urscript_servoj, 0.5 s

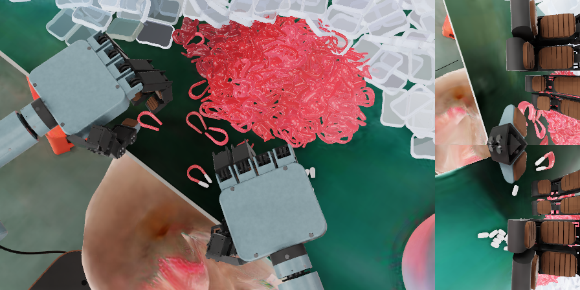R joints 149 -76 -19 51 -117 -42 -3, 460 -56 26, 17 3 -99, -82 -55 -16, 27, tips -71 -77 104, -74 -111 111, -52 -124 110, -14 -82 62, 5 -92 53. L joints -75 -112 -84 81 -142 -27 -12, 465 124 34, 12 -15 -98, 99 10 11, 17, tips -69 82 99, -72 115 108, -44 111 100, -12 82 61, 8 92 52. Camera 287 -141 756, 27 20 -94, 62 -79 1
servoj([2.6011, -1.3261, -0.3350, 0.8938, -2.0403, -0.7302, -0.0507]) # right
rq_move(208) # right
set_thumb([-0.071, -0.077, 0.104]) # right
set_index([-0.074, -0.111, 0.111]) # right
set_middle([-0.052, -0.124, 0.110]) # right
set_ring([-0.014, -0.082, 0.062]) # right
set_little([0.005, -0.092, 0.053]) # right
servoj([-1.3140, -1.9551, -1.4606, 1.4119, -2.4841, -0.4628, -0.2159]) # left
rq_move(226) # left
set_thumb([-0.069, 0.082, 0.099]) # left
set_index([-0.072, 0.115, 0.108]) # left
set_middle([-0.044, 0.111, 0.100]) # left
set_ring([-0.012, 0.082, 0.061]) # left
set_little([0.008, 0.092, 0.052]) # left

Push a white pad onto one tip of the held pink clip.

rq_move(204) # right
servoj([-1.3470, -1.9693, -1.4987, 1.4230, -2.2763, -0.4923, -0.4844]) # left
rq_move(230) # left
set_middle([-0.044, 0.110, 0.099]) # left
set_little([0.008, 0.092, 0.053]) # left
